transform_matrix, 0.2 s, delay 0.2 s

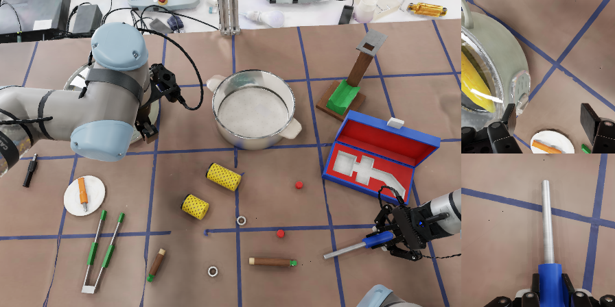R 273 -340 23, -14 48 -87, 96 27 0, 24. L 536 227 186, 13 24 -96, -79 -56 -25, 66. Camera 174 -15 800, 41 3 -91, -2 -100 -5
right matrix: -0.230 0.964 -0.136 0.273 0.834 0.267 0.482 -0.340 0.501 -0.002 -0.865 0.023; gripper: 0.024
left matrix: 0.596 -0.793 0.126 0.536 -0.793 -0.558 0.243 0.227 -0.122 -0.245 -0.962 0.186; gripper: 0.066

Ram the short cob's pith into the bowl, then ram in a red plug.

right matrix: -0.230 0.964 -0.136 0.273 0.834 0.267 0.482 -0.340 0.501 -0.003 -0.865 0.023; gripper: 0.000
left matrix: 0.019 -0.984 0.178 0.424 -0.906 0.058 0.419 0.135 -0.423 -0.169 -0.890 0.122; gripper: 0.065
